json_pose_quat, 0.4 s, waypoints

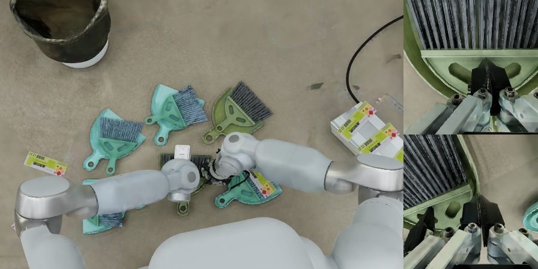R 302 -39 26, -8 28 -96, -71 -69 -14, 2. L 322 28 22, 14 -1 -99, -29 -96 -3, 0. Camera 88 22 1473, 25 -5 -97, -20 -98 0
{"right": {"position": [0.302, -0.039, 0.026], "rotation": [0.114, -0.913, 0.380, 0.091], "gripper": 0.002}, "left": {"position": [0.322, 0.028, 0.022], "rotation": [0.003, -0.987, 0.145, -0.070], "gripper": 0.000}}

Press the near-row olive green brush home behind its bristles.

{"right": {"gripper": 0.000}, "left": {"position": [0.323, 0.026, 0.020], "rotation": [0.003, -0.987, 0.146, -0.069]}}
